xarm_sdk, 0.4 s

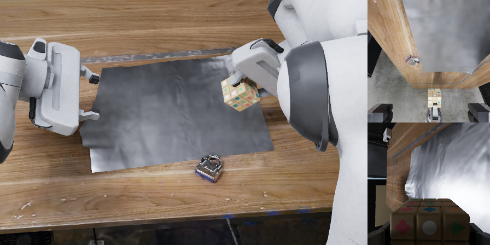R 511 -180 170, 0 75 -67, 2 -67 -75, 56. L 485 140 212, 0 -86 -51, 100 1 0, 77. Camera -182 14 1080, 56 -5 -83, -9 -100 0
right.set_servo_cartesian([510.9, -179.6, 170.3, -131.8, -0.9, 0.5])
right.set_gripper_position(608)
left.set_servo_cartesian([485.2, 140.3, 212.0, -179.7, 59.6, 90.6])
left.set_gripper_position(836)

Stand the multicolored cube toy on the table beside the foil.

right.set_servo_cartesian([517.6, -249.8, 156.7, -153.0, -0.1, -0.2])
right.set_gripper_position(169)
left.set_servo_cartesian([457.2, 177.0, 238.8, -180.3, 38.9, 89.9])
left.set_gripper_position(842)
